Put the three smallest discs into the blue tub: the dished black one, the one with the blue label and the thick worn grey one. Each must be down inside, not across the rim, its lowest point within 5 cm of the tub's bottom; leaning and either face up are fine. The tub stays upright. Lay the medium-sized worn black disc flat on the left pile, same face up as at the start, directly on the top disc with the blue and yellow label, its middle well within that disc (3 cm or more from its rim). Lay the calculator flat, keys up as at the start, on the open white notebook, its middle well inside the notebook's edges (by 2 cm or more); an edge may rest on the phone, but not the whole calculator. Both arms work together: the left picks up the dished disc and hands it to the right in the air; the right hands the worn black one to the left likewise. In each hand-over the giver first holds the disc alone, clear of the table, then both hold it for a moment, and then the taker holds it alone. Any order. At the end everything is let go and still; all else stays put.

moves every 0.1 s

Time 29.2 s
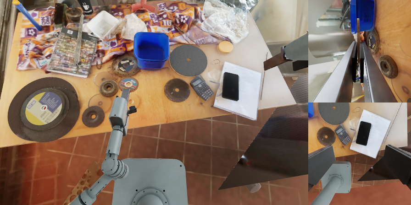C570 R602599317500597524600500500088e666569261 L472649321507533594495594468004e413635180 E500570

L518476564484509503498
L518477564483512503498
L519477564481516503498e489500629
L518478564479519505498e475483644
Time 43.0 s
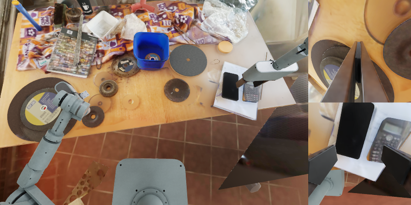C570 R614660331499600508600500508080e663588252 L410680316475591532558541430000e397639216 E500570

R487496499502492500500 L504513493
R497499500 L502509495
L501504498
hold
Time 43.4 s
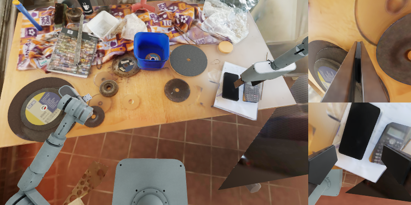C570 R612659331499600509599500513080e663588252 L411683314475592532558540429000e397639214 E500570

hold
hold
R493501499502495497460 L500505496
R486501499503489495460 L499509492
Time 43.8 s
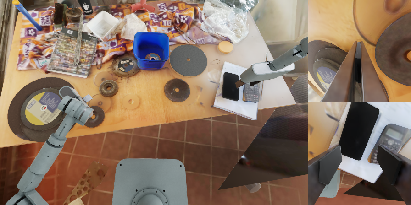C570 R611659331502599511598496517052e662588253 L411684313475591532558540429000e397639213 E500570

R476500499506480491470 L499511493
R470500499508475488490 L501511495
R464501497509472487500 L505507494
R463501498510471486500 L508504491
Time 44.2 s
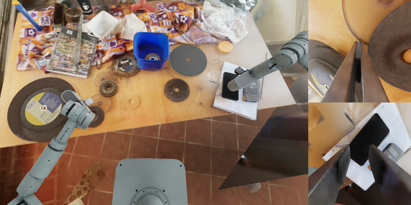C570 R599660331513596526583475550033e657590257 L412688311474591532558541429000e397639209 E500570

R463501498509470486500 L514502485
R463500498509470487500 L518501479
R463501497510471487500 L521501476
R461501496511471487500 L523501475
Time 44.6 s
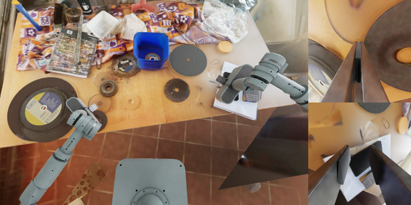C570 R584660330517587546546451574033e651593261 L418688303474591532558542430000e400640203 E500570

R456499491513472489500 L521501478
R452497487516472491500 L519502481
R449496481519473496500 L512501488
R445496475522474499500e496509494 L509500491
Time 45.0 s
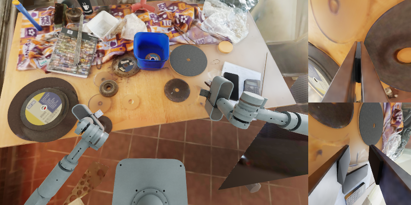C570 R563658326502568573509427568033e648597260 L425688296474591532558542430000e403640198 E500570

R445496472522475500500e494512494 L503495496503497503500
R444495471522476501500 L499490500507494507500
R442497469521476503500 L506489495512501509500e490499488
R438497467520474505500 L513489489516508511500e478497477
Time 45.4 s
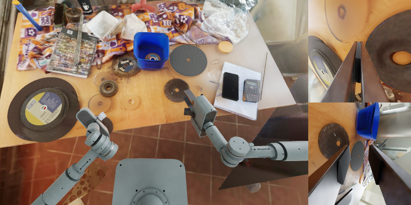C570 R536654314469539587491408538033e645603256 L428683295465582545554557438000e401639194 E500570

R437497466517473508500e494506498 L518492479517518513500
R434498464514472510500e491504504 L525494472518525513500
R437498468512473510500 L520498461520525512500
R442499471509475510500 L514499455522523510500e450476453
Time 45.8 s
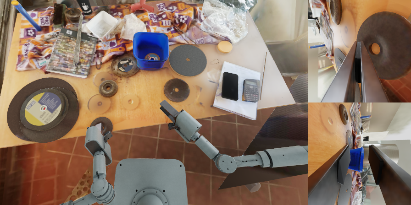C570 R509652301432515572494401515033e641605257 L436680283473557578523582448000e382634181 E500570

R458499479506482508500 L510501450523522509500e455473456
R472499485504488505500 L507503446524521508500
R486499493502494502500 L505510460525516508535
R496500498 L503517475526511507535e505502501
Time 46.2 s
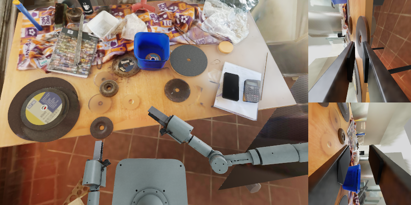C570 R498652295421507561499401510033e638607258 L438682264492521597503598479022e369627173 E500570

L503517491520506504524e522507498
L500517498513501502500
L500508502507500501500
L501502502
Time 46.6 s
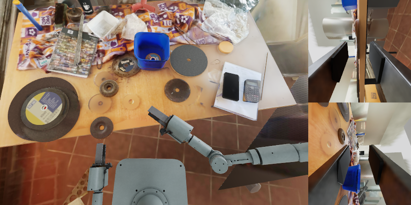C570 R498652295421507561499401510033e637607258 L439688263494504600500600496036e376630174 E500570

Le502499496
Le502499495
hold
hold
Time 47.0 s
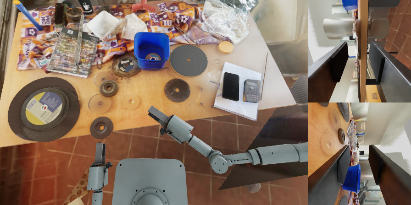C570 R498652295421507561499401510033e637607258 L439687263495504600500600496036e376630173 E500570

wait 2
L496501510
L494501519
L493500524
L493500526e500501502
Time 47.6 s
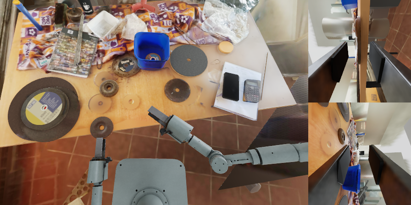C570 R498652295421507561499401510033e637607258 L437688271495504600500600496036e375631175 E500570

L495500520e503500498
L497500512
L500500505500499500464
L500499501500500500465
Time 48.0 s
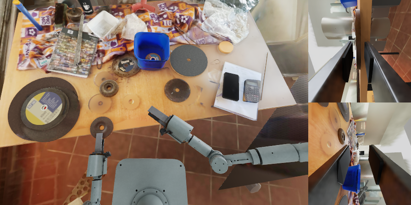C570 R498652295421507561499401510033e637607258 L436687275494504600500600496012e376631175 E500570

L500499501500500500482
hold
hold
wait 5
L500485500
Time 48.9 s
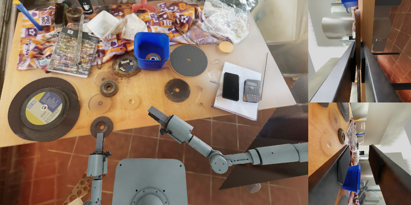C570 R498652295421507561499401510033e637607258 L436686276494504600501600496006e375630175 E500570

L500470500
L507457504500502499496
L513451507499504499496
L529459518499508499496
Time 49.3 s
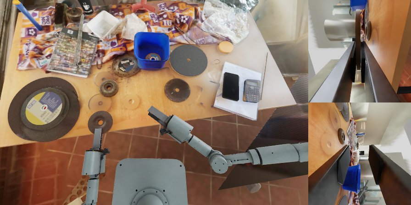C570 R498652295421507561499401510033e637607258 L441669279499505600500600495006e370628172 E500570

L544470527498512498496
L550476533498514498496e507507512
L552479535499514498496e512509514
L552481535499514498496
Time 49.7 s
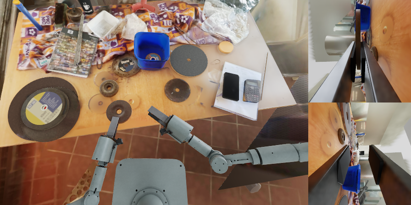C570 R498652295421507561499401510033e637607258 L463661291520509598501600491006e372630178 E500570

L551481535499514498496
L537485526499510499496
L526488520499507499496e515506507
L512493510e511503499
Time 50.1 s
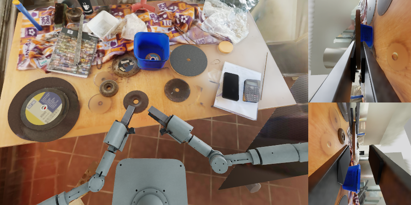C570 R498652295421507561499401510033e637607258 L478655301534510593502599488006e376634185 E500570

L502497503
hold
hold
R492501507
R483501513
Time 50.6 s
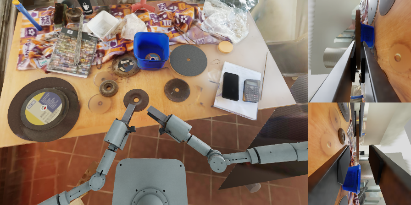C570 R496653297421507561498401510033e636607259 L479655302534510593502599489006e377634185 E500570

R480501513
R481501514
R485500511
R488500509
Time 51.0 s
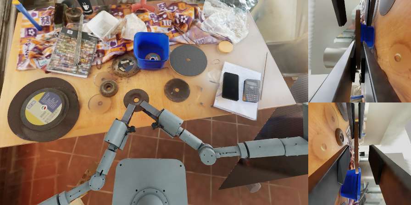C570 R489653302421507561499401510033e630608262 L479655302534510593502599489006e377634185 E500570

R493500505500500501468
R498499502500500501468
R500501500500500500485
R500500500501500500495
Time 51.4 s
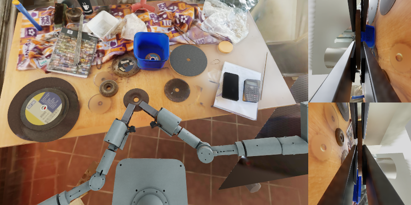C570 R488654303421507560499401510006e628609262 L479654302534509594501599490006e377634185 E500570

R500500500500500500495
R500500500500500500495
hold
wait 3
L500500500500499500522
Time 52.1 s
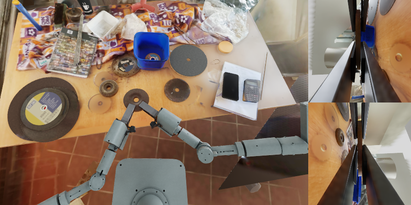C570 R488655303421507561499401510006e628609262 L479654302534509594502599489009e377634185 E500570

L500500500500499500522
L500500501500500501513
hold
hold
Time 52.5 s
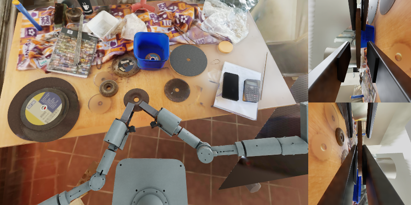C570 R488655303421507561499401510006e628609262 L478654302534510594502599489027e377634184 E500570

hold
L496499486
L491498473
L480503481495499501474
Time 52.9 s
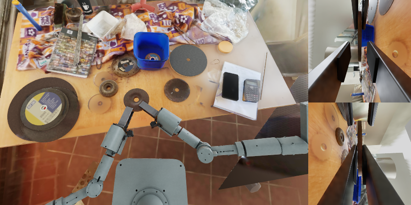C570 R488655303421507561499401510006e629608263 L474654295533513594501599486010e376632179 E500570

L469507494490496503474
R504495514496503496495 L462512520486493504490e512494474
R508490529492506492495 L461517540483492504500
R512480546488509489495 L459514549483491504500
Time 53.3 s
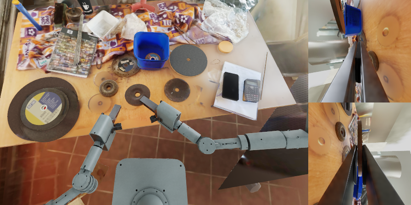C570 R490652311426520564491402520006e628601269 L459661306522534591496594466000e378631175 E500570

R516476557485511486495 L461514549482492504500
R516471563485512486495 L464512549483493504500e495515562
R517474561484512485495 L465510548485493505500e492511569
R516470563485511485495 L473506538488495504500
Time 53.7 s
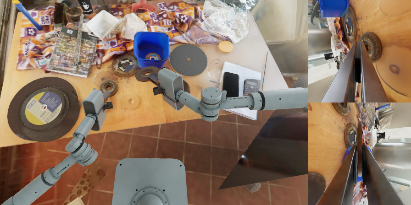C570 R500644336446552567476415547006e623573288 L445667325509558581496582442000e379636196 E500570

R516469564486511485495 L482502528492497502500
R514475564486511485495 L491501514497498501500
R512479566486512486495 L498499504
R503502561489509490495
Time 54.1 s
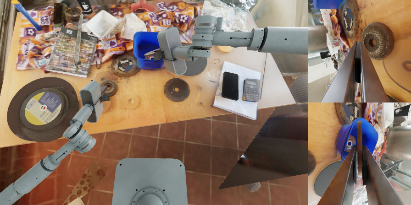C570 R506636363470575560469433568006e609549297 L441668330506561579496579439000e379637204 E500570

R493524557493506494496
R487543545496503497495
R483551537
R486547524 Le495499504
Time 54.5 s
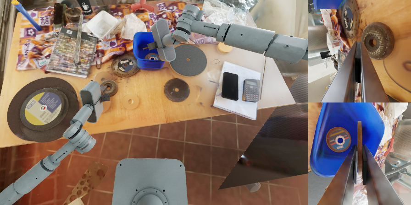C570 R502654382476579557468438572006e593559297 L441668330507562579496579439000e379637204 E500570

R490540516 Le495499504
R496530508
R498521500
R499510499
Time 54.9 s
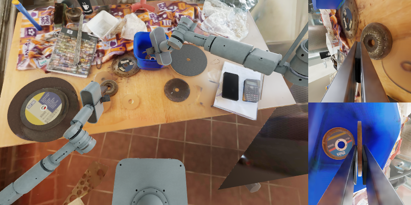C570 R501665385476579556469439573006e586568295 L441668330507562578496579438000e378637205 E500570

R500503499
hold
hold
hold
R500500500500500500521 L498503513492498500500
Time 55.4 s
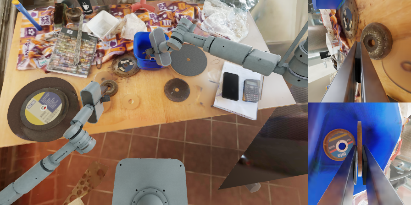C570 R500665385476579556468439572010e585568294 L440669330506564576496577436000e379636209 E500570

R500500501500500500521 L497505527485496500500
R500500501500500500513 L498502547479494499500
L498504557473493499500
R503489494 L499505555476493499500
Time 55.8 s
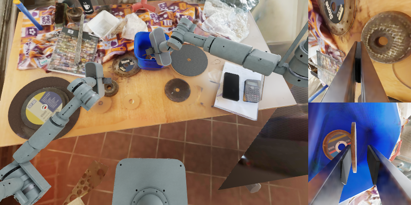C570 R500663384476579556468439572027e588566295 L439674351499588547503547412000e391632241 E500570

R506478488 L500507546479494499500
R508471485 L501514521488497500500
R509468483 L502513505
R513461475 L501512495
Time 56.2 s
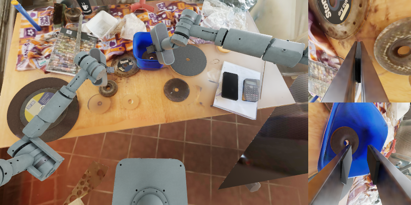C570 R502651377475579556469438572027e596559297 L439679355498593537506537407000e397627254 E500570

R517456467 L499504497e495500500
R531467464499501499474 Le496499502
R543479463498502499474
R553497466496502498491
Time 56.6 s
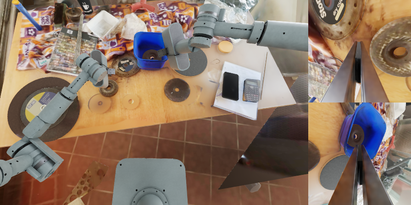C570 R515640361477580555469441574000e614549296 L440680354499593537506537407000e397628253 E500570

R556512471495503498500
R558516472495503497500
R555516471494503497500
R542512479496503499500e534504486
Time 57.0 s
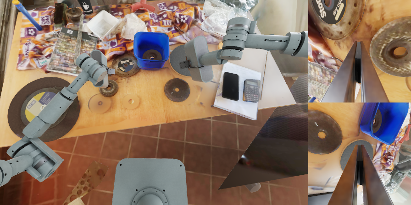C570 R538646349482585550470447580000e631547291 L441680354499593537506537407000e397628253 E500570

R530508486497502499500e525505489
R515505492
R504501498
hold
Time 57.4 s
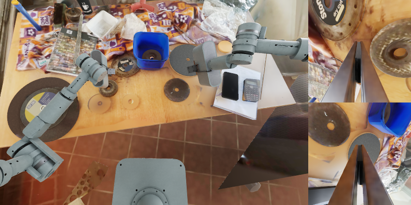C570 R545648346484587548472450582000e637548289 L440680354499593537506537407000e397628253 E500570

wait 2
L496508501
L491515501
L493516498
L498515496
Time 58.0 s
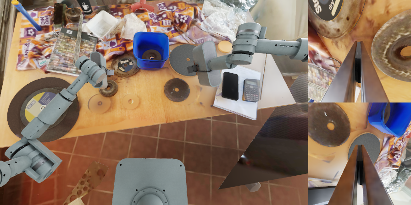C570 R545648346484587548472450582000e637548289 L438684355499593537506537407000e395628251 E500570

L501509487
L501503479
L502501468
L503501460
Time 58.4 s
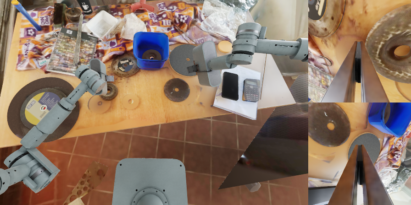C570 R545648346484587548472450582000e637548289 L439685346499592538506538408000e394632244 E500570

L503502458
L503503457
L504503457
L504502457
